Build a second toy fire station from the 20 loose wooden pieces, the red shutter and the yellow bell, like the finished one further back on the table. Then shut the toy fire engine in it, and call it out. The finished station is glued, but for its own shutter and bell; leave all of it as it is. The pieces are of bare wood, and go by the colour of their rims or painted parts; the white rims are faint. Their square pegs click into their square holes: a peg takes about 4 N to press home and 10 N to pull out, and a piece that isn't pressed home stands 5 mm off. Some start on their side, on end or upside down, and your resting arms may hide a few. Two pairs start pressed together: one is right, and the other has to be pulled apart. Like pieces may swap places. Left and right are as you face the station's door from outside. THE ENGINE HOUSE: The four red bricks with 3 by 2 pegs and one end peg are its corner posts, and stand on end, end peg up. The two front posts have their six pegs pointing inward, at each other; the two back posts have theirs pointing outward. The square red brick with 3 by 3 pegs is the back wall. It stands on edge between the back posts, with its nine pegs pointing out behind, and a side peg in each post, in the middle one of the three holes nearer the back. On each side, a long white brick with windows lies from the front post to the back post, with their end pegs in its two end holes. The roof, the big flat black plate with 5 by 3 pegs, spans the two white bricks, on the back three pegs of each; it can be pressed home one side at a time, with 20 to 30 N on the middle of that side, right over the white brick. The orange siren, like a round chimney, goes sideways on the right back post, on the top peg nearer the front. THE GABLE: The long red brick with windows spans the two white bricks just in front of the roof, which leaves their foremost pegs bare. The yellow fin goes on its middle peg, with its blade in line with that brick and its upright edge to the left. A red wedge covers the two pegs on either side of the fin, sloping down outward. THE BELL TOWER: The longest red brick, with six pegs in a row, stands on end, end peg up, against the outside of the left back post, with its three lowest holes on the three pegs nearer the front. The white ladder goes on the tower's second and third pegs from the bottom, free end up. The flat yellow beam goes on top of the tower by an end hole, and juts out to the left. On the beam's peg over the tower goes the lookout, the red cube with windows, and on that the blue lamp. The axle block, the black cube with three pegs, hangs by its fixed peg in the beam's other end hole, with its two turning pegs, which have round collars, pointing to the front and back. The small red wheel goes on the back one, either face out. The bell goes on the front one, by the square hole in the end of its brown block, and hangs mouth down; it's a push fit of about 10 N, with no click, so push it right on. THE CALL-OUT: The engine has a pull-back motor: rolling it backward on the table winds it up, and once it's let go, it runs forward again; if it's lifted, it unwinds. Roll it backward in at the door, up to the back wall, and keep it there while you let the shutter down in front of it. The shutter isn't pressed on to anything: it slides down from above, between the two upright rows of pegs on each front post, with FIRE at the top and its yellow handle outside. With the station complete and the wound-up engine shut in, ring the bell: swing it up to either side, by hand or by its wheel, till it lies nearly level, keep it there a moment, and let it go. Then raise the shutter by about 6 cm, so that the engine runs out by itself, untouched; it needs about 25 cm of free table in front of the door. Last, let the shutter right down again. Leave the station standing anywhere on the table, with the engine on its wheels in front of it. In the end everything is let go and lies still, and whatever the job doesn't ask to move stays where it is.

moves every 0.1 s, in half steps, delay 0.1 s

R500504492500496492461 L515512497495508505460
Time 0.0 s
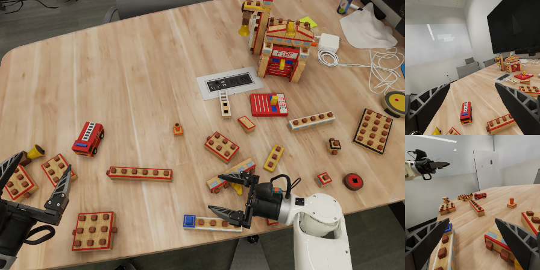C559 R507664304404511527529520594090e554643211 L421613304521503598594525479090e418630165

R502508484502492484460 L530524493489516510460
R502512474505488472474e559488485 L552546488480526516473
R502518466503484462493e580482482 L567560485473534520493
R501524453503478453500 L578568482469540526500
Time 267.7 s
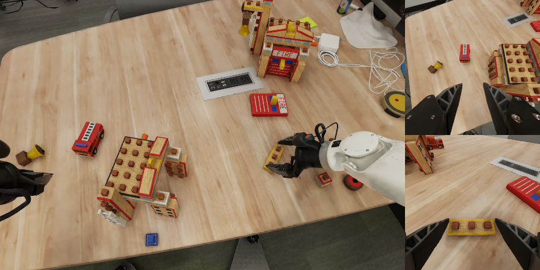C559 R555679339439570536552500586090e605581258 L408631303509586550598501482041e379568198

R500504502500500500460
R501502502500500500460
R502500500500500500460
R500500500500500498460
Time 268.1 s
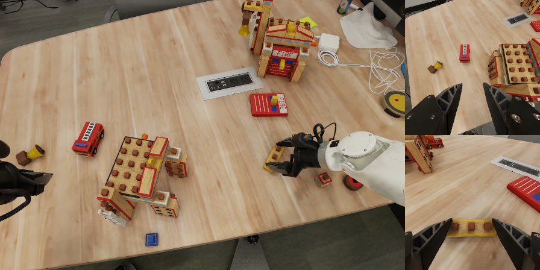C559 R555679339439570537552500586077e605581259 L408631303509586550598501482041e379568198

R500500500500500498460
R500486498
R500472498
R499446504
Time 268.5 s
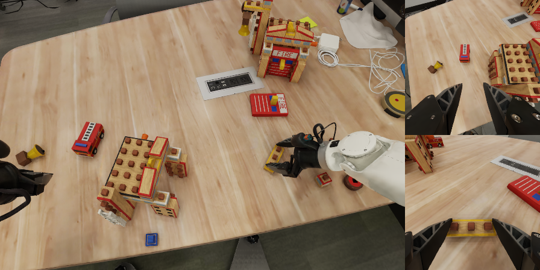C559 R555678339440571536552500586077e606580258 L408631303509586550598501482041e379568198

R497426505
R498446508
R496476507
R498496501
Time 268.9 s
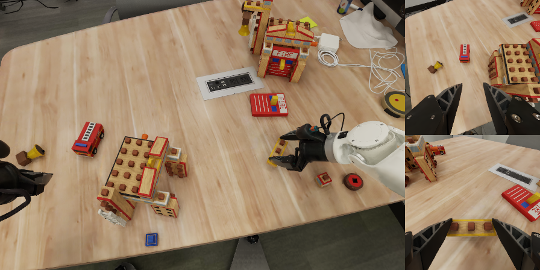C559 R555669339439571536552500586077e608577254 L408631303509586550598501482041e379568198

hold
R501496502
R501496502
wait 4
R519498505500510500490
R541496508500522500490
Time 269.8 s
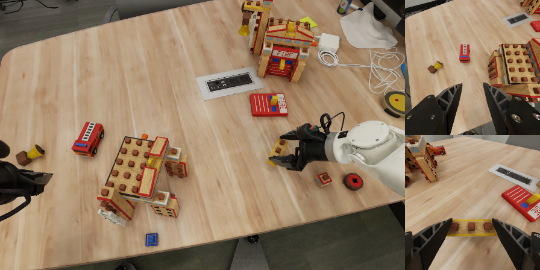C559 R556668339440571537553500585077e609577253 L408631303509586550598501482041e379568198

R571492513500538500490
R588488517500548502490
R609484518500558502490
R621482521498566500490
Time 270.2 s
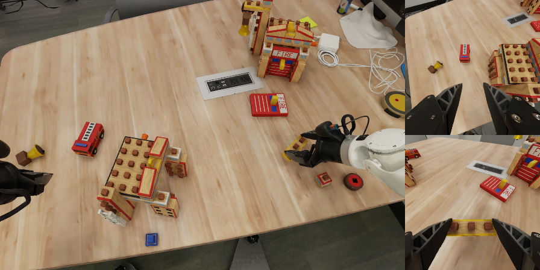C559 R572666343454571553576500566077e612576246 L408631303509586550598501482041e379568198

R624482521498566500490
R620480522500564500490
R615484519500562500490
R603486516500556500490
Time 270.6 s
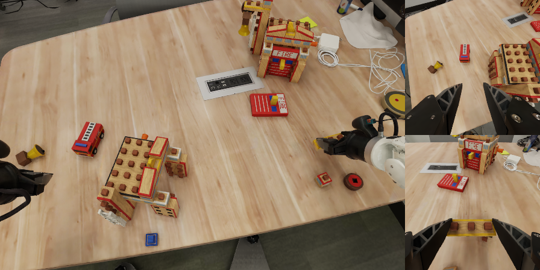C559 R598663347485572568598500522077e615575238 L408631303509586550598501482041e379568198

R581502513500542500490
R561518510500532498490
R530530503499516498490
R509532498
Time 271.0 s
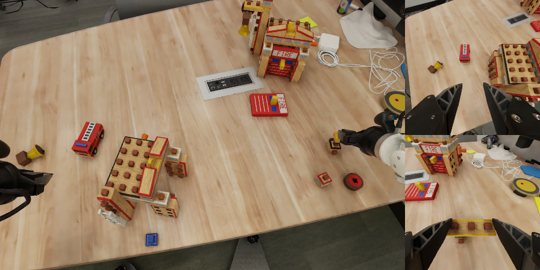C559 R613664350505571570600500493078e615575239 L408631303509586550598501482041e379568198

R502522499
R502510499
R500504498
hold
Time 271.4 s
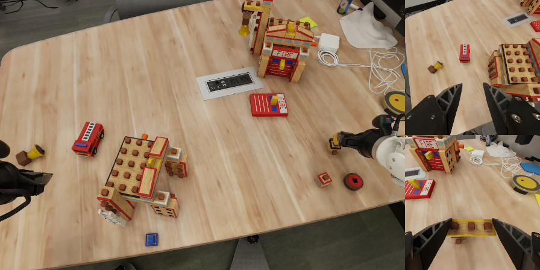C559 R614667350506572570600499493078e614575241 L408631303509586550598501482041e379568198

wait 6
R500504500500500502490
R500508498501498504490
R502508499
R505506497
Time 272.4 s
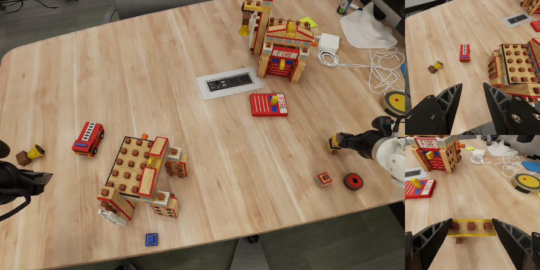C559 R614668350504571570600501493078e614575242 L408631303509586550598501482041e379568198

R500504500
R500504500
R500504500
hold
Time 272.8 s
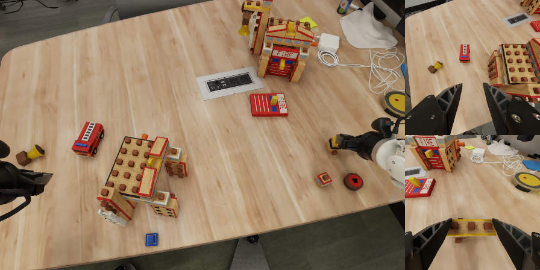C559 R614669350504571570600501494078e614575242 L408631303509586550598501482041e379568198

R500504500
R500504500
R500504498
hold
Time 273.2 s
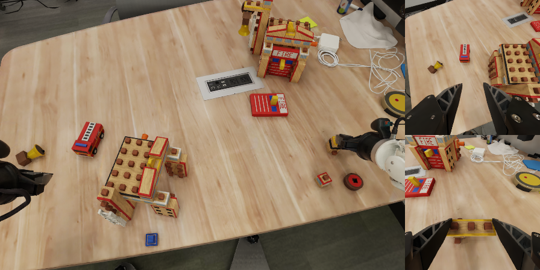C559 R614669350504571570600501494078e614576242 L408631303509586550598501482041e379568198

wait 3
R500502500
R500504500
R500506498
R500506498
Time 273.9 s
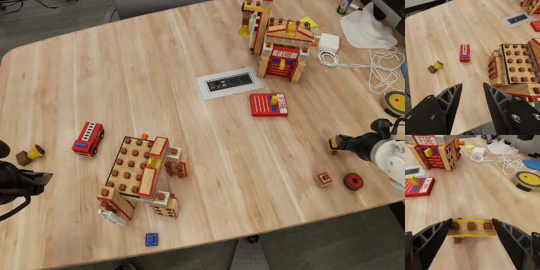C559 R614670349504571570600501494078e614576243 L408631303509586550598501482041e379568198

R500506498498500500490
R500506498
R499508496
R499508496
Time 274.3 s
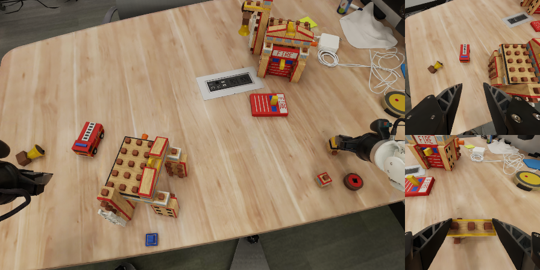C559 R614670350504571570600501494078e614576243 L408631303509586550598501482041e379568198

R499510494
R499512494
R499512494
R500512492
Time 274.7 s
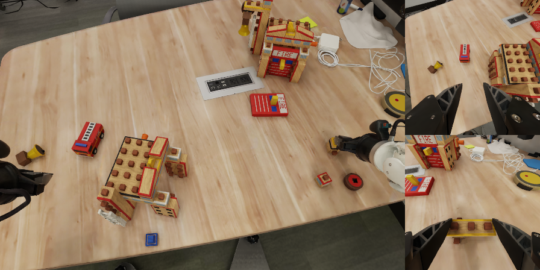C559 R614671349504571570600501493078e613576243 L408631303509586550598501482041e379568198

R499510494496500499490
R500512492
R500512492
R500512492
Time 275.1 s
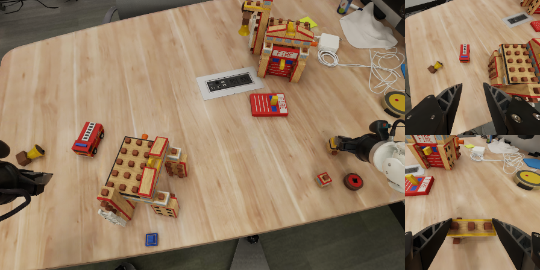C559 R614671350504571570600501493078e613576243 L408631303509586550598501482041e379568198

R500512492
R500512492
R499506494
R499502498498500500490
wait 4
R500488498
R500474498
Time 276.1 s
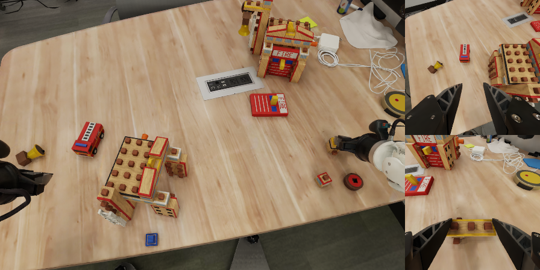C559 R614671349504572569600501493078e614576243 L408631303509586550598501482041e379568198

R498450501502498500490
R492430506
R466420498504490501490
R437416489504484501490
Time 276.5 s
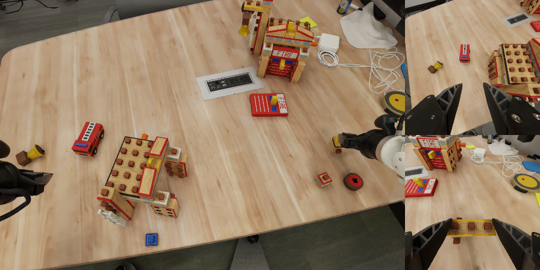C559 R612663347503573568600500496078e615575237 L408631303509586550598501482041e379568198

R414412482506478501490
R401408476506474501490
R395408473504472501490
R395406473506472501490
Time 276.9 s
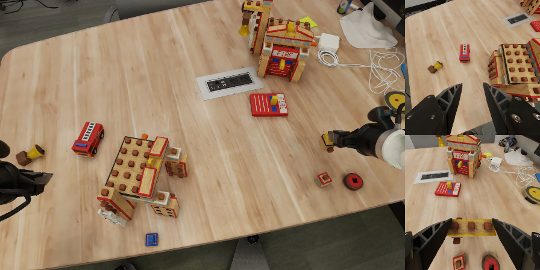C559 R594647341491574567599501512078e617574227 L408631303509586550598501482041e379568198

R397408473506472501490e502486476
R398410472504472501490e501484486
R397416467502472500490
R396416469504472501490
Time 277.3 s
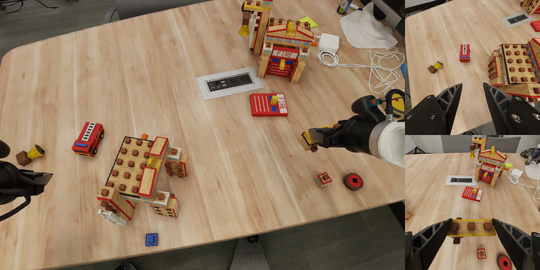C559 R573631334477573564595501532077e618572223 L408631303509586550598501482041e379568198

R385440466504470501490
R375464464504470501490
R372484459502470500490
R372490459503472503490
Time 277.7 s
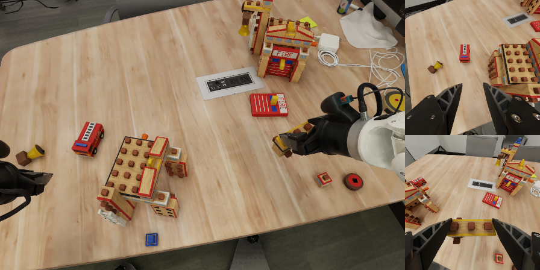C559 R549622326464573558586501551078e617572226 L408631303509586550598501482041e379568198

R370494457501472502490e491494555
R371496455502470500490
R371496455502470500490
R371494455502472500490
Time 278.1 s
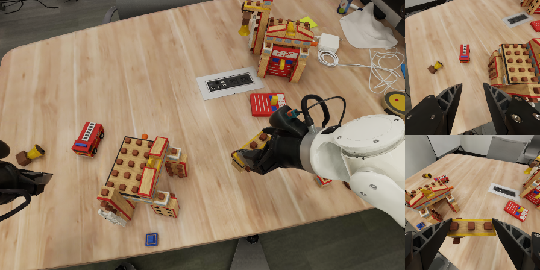C559 R523621317453572550574501568078e615572238 L408631303509586550598501482041e379568198

R370494457502472500490
R369492456501470502490
R370492457501470502490
R372492459501472502490e426530595
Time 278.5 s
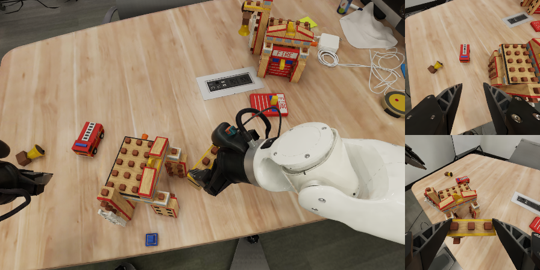C559 R496621307444573539558501582078e606575257 L408631303509586550598501482041e379568198

R372494457501472502490e414532593
R371496455500472502490
R372496457500474500490
R372494457500474502490
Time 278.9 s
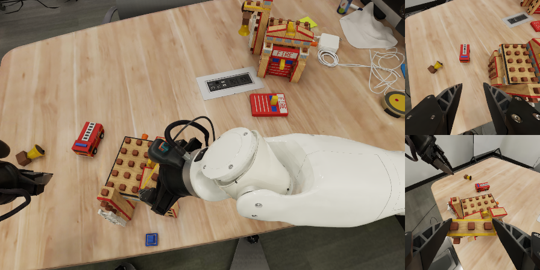C559 R470621297437572527540501592078e588579275 L408631303509586550598501482041e379568198

R382496460500474502490
R391496466502476500490
R417510476502484500490e426482527
R440522484500488502490e449482517
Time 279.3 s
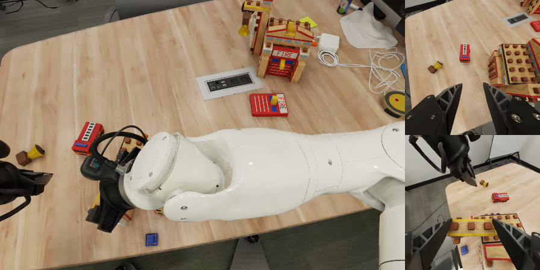C559 R447621289433572515523501597078e568580286 L408631303509586550598501482041e379568198

R472528495
R489526502
R498514501
Re500490502
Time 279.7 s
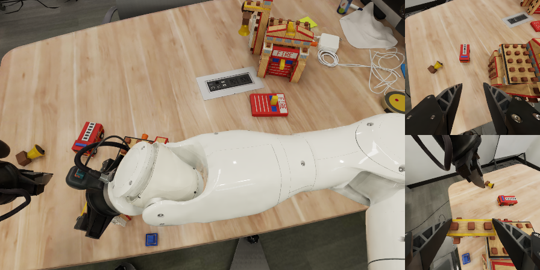C559 R442627287432572512519501598078e562579288 L408631303509586550598501482041e379568198

R496496501e500488502
R497494503
R498494501
R497494503
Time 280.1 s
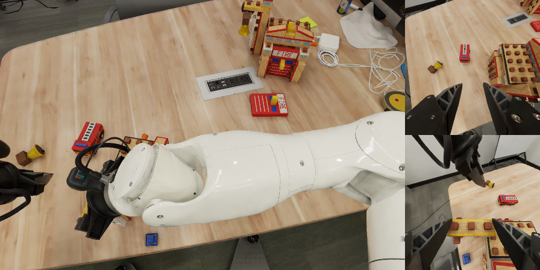C559 R442627287432572512519501598078e562578288 L408631303509586550598501482041e379568198

R498496501
R498496501
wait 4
R502504500501500502490
R504508499503500505490
R507512496
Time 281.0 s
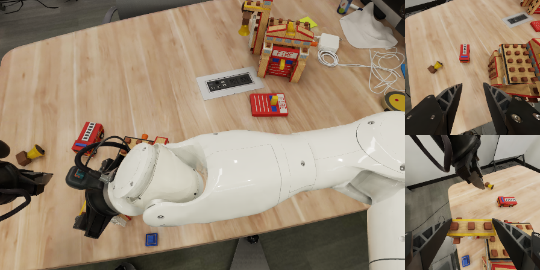C559 R441626288431571513519500598078e563578288 L408631303509586550598501482041e379568198

R505512495
R502508499
R502510499e502488500
R502508499e502486500
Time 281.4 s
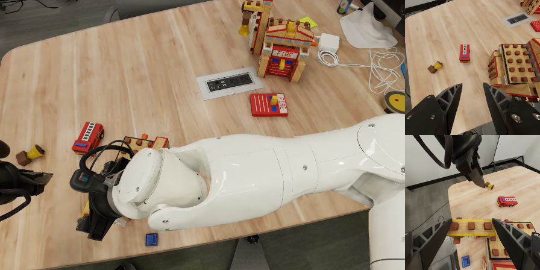C559 R442628287430570513519500598078e564579287 L408631303509586550598501482041e379568198

R504506501
R502506499
R502506500
R502506500
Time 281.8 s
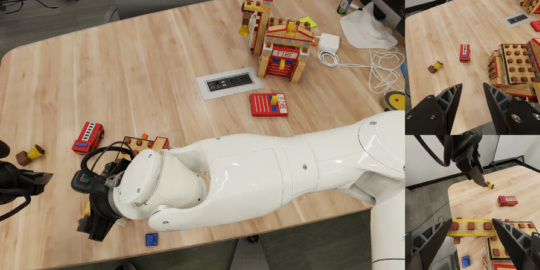C559 R442629287430570513519500598078e564578288 L408631303509586550598501482041e379568198

R502506500
R502506500
R502504500
hold
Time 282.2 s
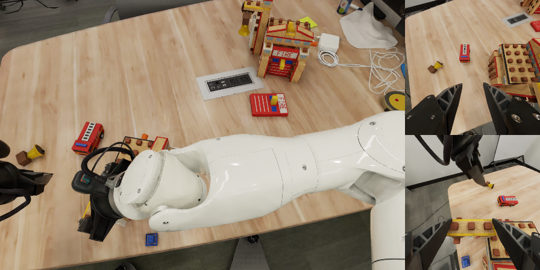C559 R442629287430570513519500598078e564578288 L408631303509586550598501482041e379568198

hold
R502502500
R502504500
R500504498
R502506499
R502506499
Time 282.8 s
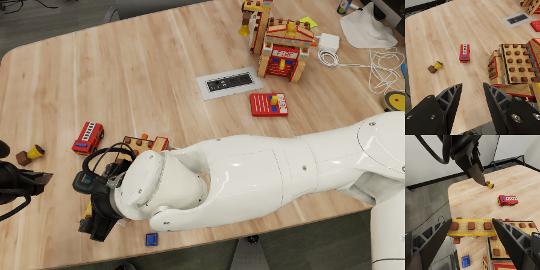C559 R442630287430570513519500598078e564578287 L408631303509586550598501482041e379568198

R502508499
R503508497
R503508497
R503510497e498492501
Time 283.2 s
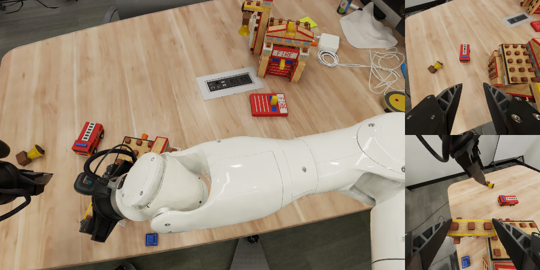C559 R442630287430570514519500598078e564578287 L408631303509586550598501482041e379568198

R505510497499500498490e498492501
R505510495
R505512495
R505514495
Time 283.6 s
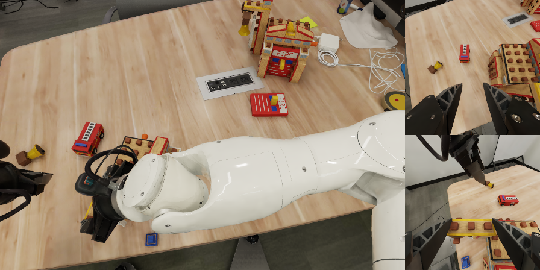C559 R442631287430570514519500598078e564578287 L408631303509586550598501482041e379568198

R505516495499498496490
R506516493
R505514495
R505514495
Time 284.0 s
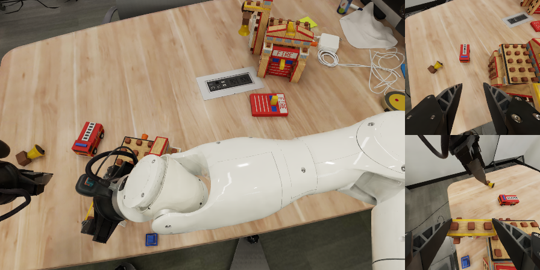C559 R442632287430570514519500598077e564578287 L408631303509586550598501482041e379568198

R505514495
R505514495
R505514495
R502506499
R498500501498500500490
hold
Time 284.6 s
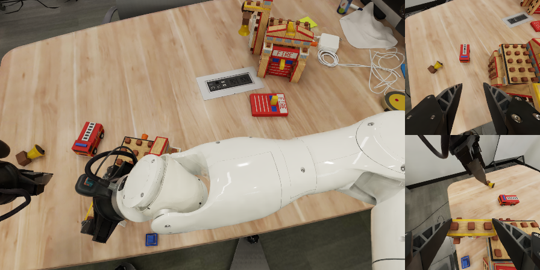C559 R442632287430570513519500598078e564578288 L408631303509586550598501482041e379568198

hold
hold
hold
R500502500500500498514
R500502500500500498514
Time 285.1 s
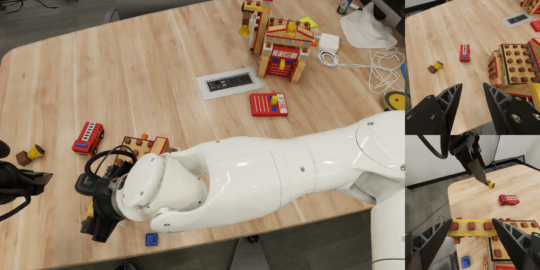C559 R442632287430570513519500598078e564578288 L408631303509586550598501482041e379568198

R500500500500500500512
hold
hold
hold
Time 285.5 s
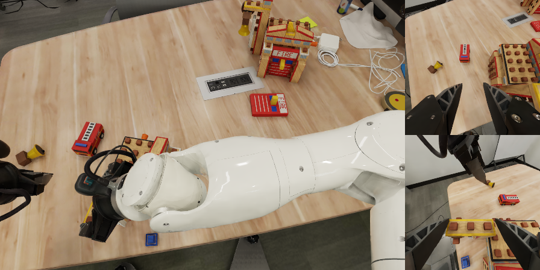C559 R442632287430571513519500598090e564577287 L408631303509586550598501482041e379568198

hold
R511490498
R519480496
R534466496
R544458496
R567474506501496494500
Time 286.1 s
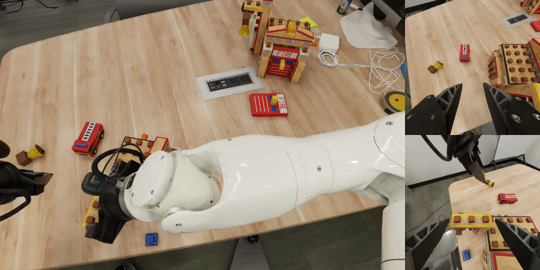C559 R447628286431571513519501598090e569576286 L408631303509586550598501482041e379568198

R586496512502494490500
R605520525503492486500
R617536528502488482500 Le501486502
R622540533503490480470 Le501484502
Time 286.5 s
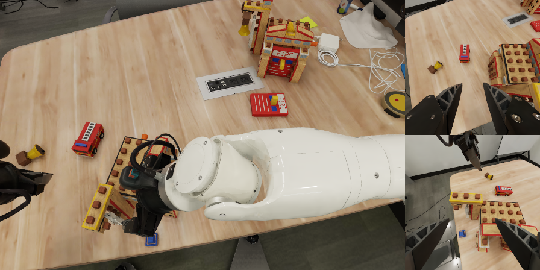C559 R466629289436576509512498599090e584572279 L408631303509586550598500482041e379567198

R620540533503490480470
R620542533501490480483
R621542535501490480500
R621540535502490482500
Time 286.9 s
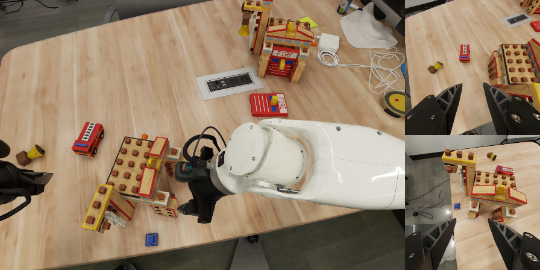C559 R491637295447585505502496600061e597570268 L408631303509586550598501482041e379566198

R622540533502490482500
R622542533503490480500
R621540535503490480500
R620540533501490480500 Le501486502
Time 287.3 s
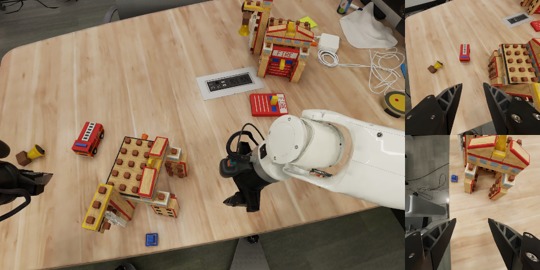C559 R516646301459591502492494599061e605569259 L408631303509586550598501482041e379565198

R622540533501492480500 Le501484502
R622542533502490482500e518518469
R622542533502490482500e515518473
R621542529500492482500
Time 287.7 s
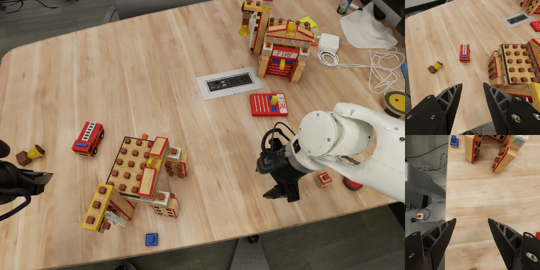C559 R541654307472596500482494598061e609571253 L408631304509586551598501482041e379564198

R620540531500490482500
R623542529501490480500
R623544529501490480500
R613540527500490482500 Le503484503
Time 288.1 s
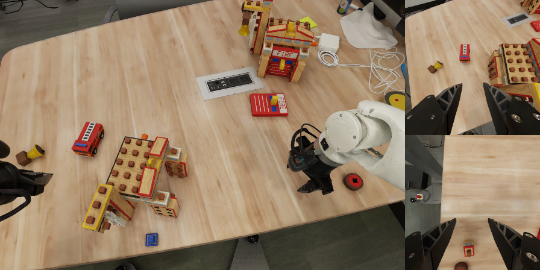C559 R566663314486599500472496596061e611573250 L408631303509586550598501482041e379564198

R606536523500492484500 Le503484503
R584530520501494486500
R568526516501496488500
R545516511500496492500
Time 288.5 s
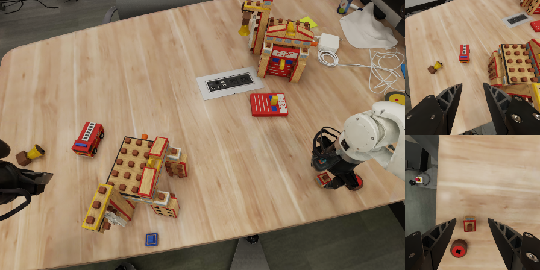C559 R585669319497600500466499594061e610573251 L408631304509586551598501482041e379562198

R531510507e500512500
R513506505e500510498
R504502501
hold
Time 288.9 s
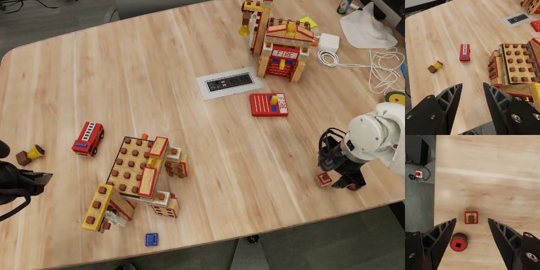C559 R591671320499600500465500594061e610575251 L408631303509586550598501482041e379562198

hold
R500520500500498500500
R498540500
R501550496
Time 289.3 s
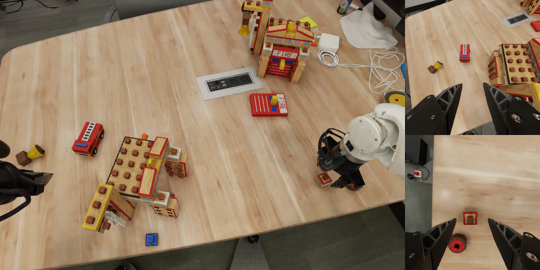C559 R590674320499600501465499594061e610575252 L408631303509586550598501482041e379562198

R501548496
R500536498
R500528498
R500518500
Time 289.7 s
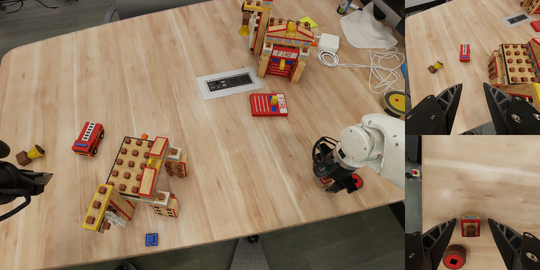C559 R591682320499600500464500593061e608577255 L408631303509586550598501482041e379562198

R500512498
R498504500500500500460
R498502500500500500460
R498502500500500500460
